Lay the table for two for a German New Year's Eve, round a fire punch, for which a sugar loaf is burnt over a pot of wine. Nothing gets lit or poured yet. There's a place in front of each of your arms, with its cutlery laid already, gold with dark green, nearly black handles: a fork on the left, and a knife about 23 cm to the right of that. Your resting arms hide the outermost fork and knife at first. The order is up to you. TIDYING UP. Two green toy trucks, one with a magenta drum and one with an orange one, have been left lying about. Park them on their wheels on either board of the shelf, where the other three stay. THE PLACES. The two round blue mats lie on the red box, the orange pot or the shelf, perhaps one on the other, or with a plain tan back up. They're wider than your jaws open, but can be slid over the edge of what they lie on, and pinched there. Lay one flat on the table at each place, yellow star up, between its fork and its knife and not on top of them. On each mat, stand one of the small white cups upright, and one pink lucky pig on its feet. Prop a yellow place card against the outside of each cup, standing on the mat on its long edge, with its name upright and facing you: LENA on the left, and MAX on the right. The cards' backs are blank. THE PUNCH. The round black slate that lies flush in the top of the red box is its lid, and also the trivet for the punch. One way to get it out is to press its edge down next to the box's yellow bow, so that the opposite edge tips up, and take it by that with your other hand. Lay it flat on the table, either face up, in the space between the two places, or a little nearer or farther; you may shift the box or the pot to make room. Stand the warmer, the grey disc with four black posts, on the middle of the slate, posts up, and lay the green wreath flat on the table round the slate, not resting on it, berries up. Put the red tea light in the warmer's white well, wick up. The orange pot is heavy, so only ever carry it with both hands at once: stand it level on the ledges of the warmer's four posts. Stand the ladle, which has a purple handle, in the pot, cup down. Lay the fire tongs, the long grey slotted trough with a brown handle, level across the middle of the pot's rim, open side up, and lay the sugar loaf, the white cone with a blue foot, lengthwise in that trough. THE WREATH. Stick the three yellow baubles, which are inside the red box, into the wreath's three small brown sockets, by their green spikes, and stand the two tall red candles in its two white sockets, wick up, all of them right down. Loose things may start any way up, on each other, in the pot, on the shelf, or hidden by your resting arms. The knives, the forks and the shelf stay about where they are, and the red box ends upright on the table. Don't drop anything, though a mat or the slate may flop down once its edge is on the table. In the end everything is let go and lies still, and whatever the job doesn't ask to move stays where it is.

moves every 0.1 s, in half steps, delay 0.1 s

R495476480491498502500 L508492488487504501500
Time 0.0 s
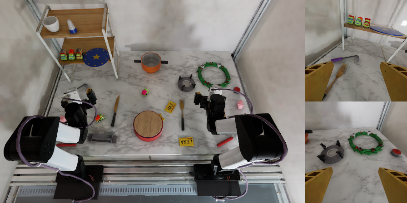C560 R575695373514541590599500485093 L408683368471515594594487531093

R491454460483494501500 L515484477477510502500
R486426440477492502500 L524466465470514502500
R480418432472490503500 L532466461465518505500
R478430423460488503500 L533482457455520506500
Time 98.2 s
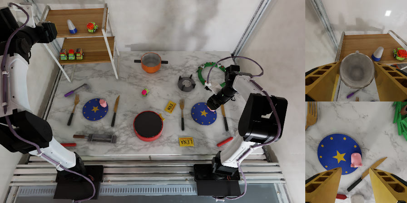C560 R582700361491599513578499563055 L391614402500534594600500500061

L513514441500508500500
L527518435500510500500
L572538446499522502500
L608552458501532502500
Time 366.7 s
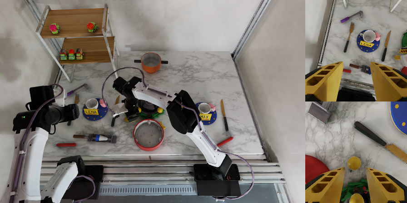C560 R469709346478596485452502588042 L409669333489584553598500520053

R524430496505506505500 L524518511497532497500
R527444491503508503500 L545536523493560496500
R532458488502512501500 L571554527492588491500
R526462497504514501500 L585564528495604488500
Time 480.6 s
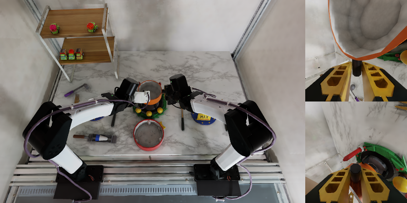C560 R516690375467568565505570429018 L476689373515570570506570429018

R498496499 L502494501
R498496499 L500496500
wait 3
R499500496 L501500496
R500504494 L502502494
R500504494 L499502496
R500504494 L499502496
R500504494 L499502496
R500504494 L499502496
R500504494 L499502496
R500504494 L499502496
R500504494 L499504496
R502504494 L499502496
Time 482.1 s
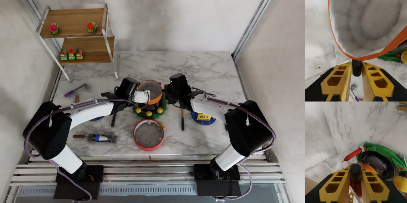C560 R516690375467568565505570429018 L476689373515570570506570429018

R501502496 L499502496
R503502497 L499502496
hold
hold
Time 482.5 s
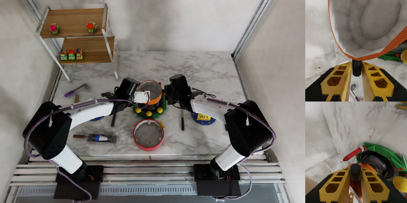C560 R516690375467568565504570429018 L476689373515570570505570429018

hold
hold
hold
hold
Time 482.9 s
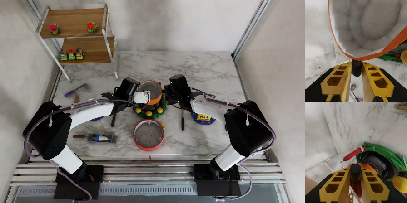C560 R516690375467568565505570429018 L476689373515570570505570429018

hold
R501498498498500499520 L499500498498498499521
R501498498500500500520 L498500499498498499521
R499498498498500499518 L498498499498498499517
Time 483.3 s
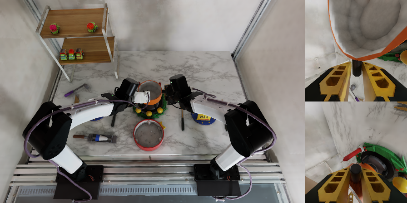C560 R517689375468567567505571430037 L477689372515570570504570429037

R495508495 L496500501
R496516493493498502500 L495502503
R496516493493498502500 L495502503
R496516493491498502500 L497500503
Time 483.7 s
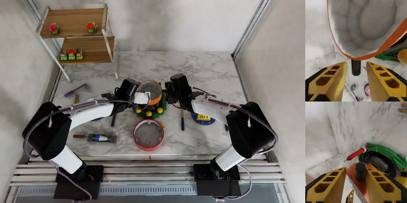C560 R517688376468566568505572431037 L477689372515570569504570429037

R496516493491498502500 L497500503
R508508473490498499500 L492486485
R519500455488500497500 L487472467498496499500
R524484446490500497500 L483460458
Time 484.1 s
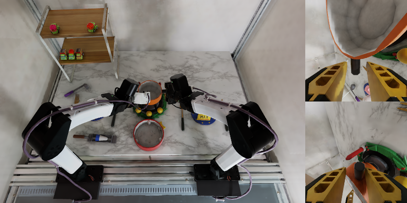C560 R517689375467567566505571430037 L476688371515571569504570428037

R524466444494500500500 L486460452
R520464458 L491478458498500501500
R516474467498500501500 L493494465
R512496474 L494508477
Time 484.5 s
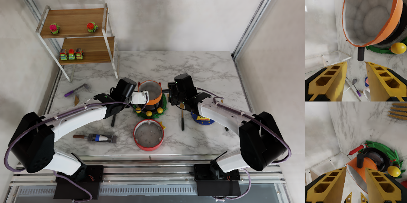C560 R520681370467566567504572431037 L475679366516569571506571430037

R508506479494500498500 L496514484
R505512483492500498500 L496514491
R505512483494500498500 L498512491
R504510485 L498510493
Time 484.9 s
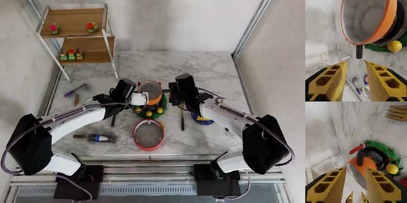C560 R520680369467566567504572431037 L475679364515570570505570429037

R504508487 L500510494
R503506488 L500508494
R500502492 L499506496
R500502494 L499504498
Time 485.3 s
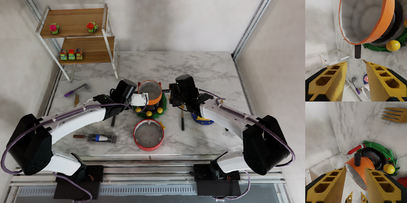C560 R521681368467568566504571429037 L474680364515570570505570429037

R499502496
hold
hold
hold
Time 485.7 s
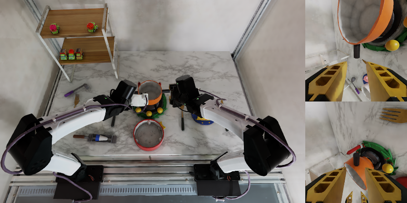C560 R521682367467568566504570429037 L474681363515570570505570428037

hold
R534500483502490478500 L473506507488478482500
R569500463506482456500 L449510512477456464500
R609492439509470432500 L425516516469436449500
R635486428510462413500 L415514520465424440500
R655486423507456402500 L420518517462416435500
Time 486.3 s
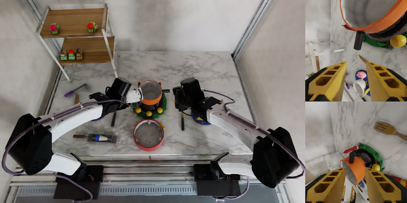C560 R531678359473571565527571435037 L462684366507576564536558427037

R659492416502450397500 L426522518461412433500
R661500411492444396500 L429514523463408431500
R659502408486442396500 L428518525463404431500
R655500409478438400500 L429522523463404431500
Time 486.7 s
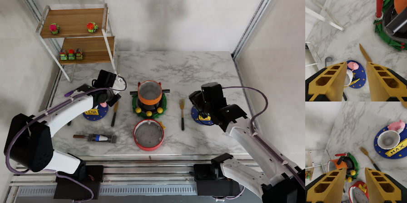C560 R555673347490575566567554449037 L447686369502584555581530450037

R649494407473434405500 L427522521463402431500
R629486418471436419500 L427520521465400432500
R608474429474438432500 L429518522467398432500
R570474451480448453500 L429518522467398432500
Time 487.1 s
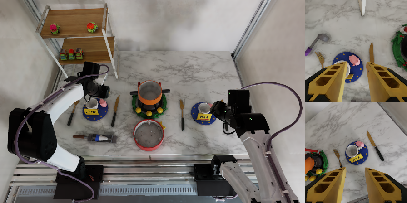C560 R577672336508582557589520459037 L433688372502589545600502491037

R547478468485460467500 L431518522467398434500
R519484485491470481500 L429518522467396434500
R505484497497478489500 L432520520466394436500
R501482502500486494500 L433524516466394436500
